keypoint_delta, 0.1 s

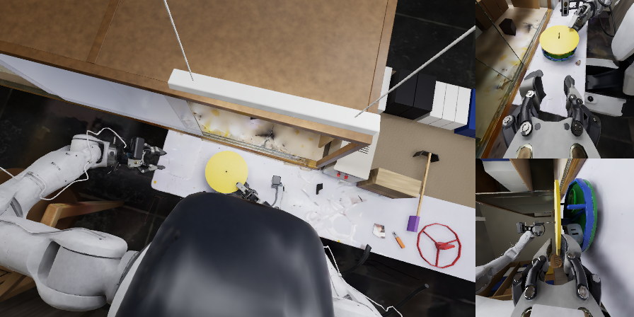R 4 976 73, -71 11 70, 8 99 -7, 15. L -266 910 155, 93 38 -5, -5 0 -100, 37. Camera 1027, 0 98 18, 100 0 0

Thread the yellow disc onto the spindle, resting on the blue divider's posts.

R500500500500495501501505500 L500500500501500505500500496
